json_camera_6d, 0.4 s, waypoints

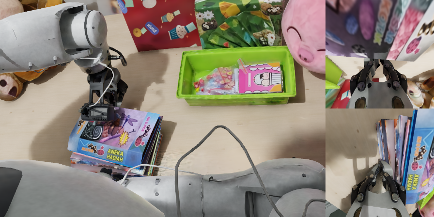R -130 175 831, -3 7 100, 20 -98 7, 0. L -118 -13 937, 22 61 76, -96 -1 28, 0. Camera 741, -24 -55 -80
{"right": {"position": [-0.130, 0.175, 0.831], "rotation": [-0.979, -0.205, -0.019, 0.203, -0.976, 0.074], "gripper": 0.000}, "left": {"position": [-0.118, -0.013, 0.937], "rotation": [-0.181, 0.790, -0.586, -0.959, -0.010, 0.283], "gripper": 0.000}}

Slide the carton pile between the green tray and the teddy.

{"right": {"position": [-0.127, 0.157, 0.842], "rotation": [-0.978, -0.206, -0.020, 0.206, -0.978, 0.006], "gripper": 0.001}, "left": {"position": [-0.118, -0.014, 0.936], "rotation": [-0.180, 0.793, -0.582, -0.959, -0.009, 0.284], "gripper": 0.000}}
